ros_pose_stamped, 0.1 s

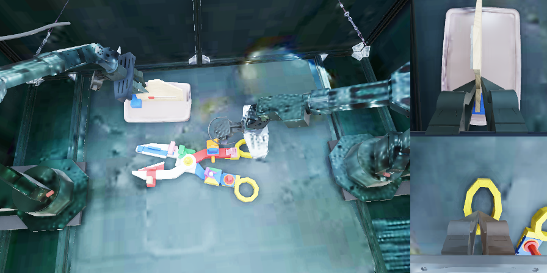R 101 -135 47, 0 0 -100, -100 0 0, 0. L 294 185 78, 0 -40 -92, -100 7 -2, 6. Camera -168 27 795, 37 -3 -93, -9 -100 -1
right_pose: {position: {x: 0.1012, y: -0.1351, z: 0.0467}, orientation: {x: 0.706, y: -0.708, z: 0.001, w: 0.002}}
right_gripper: {position: 0.0000}
left_pose: {position: {x: 0.2944, y: 0.1847, z: 0.0777}, orientation: {x: 0.667, y: -0.717, z: 0.148, w: 0.141}}
left_gripper: {position: 0.0059}

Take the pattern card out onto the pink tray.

right_pose: {position: {x: 0.1026, y: -0.1464, z: 0.0797}, orientation: {x: 0.706, y: -0.708, z: -0.002, w: -0.005}}
left_pose: {position: {x: 0.2907, y: 0.1885, z: 0.0666}, orientation: {x: 0.670, y: -0.717, z: 0.131, w: 0.141}}
left_gripper: {position: 0.0303}
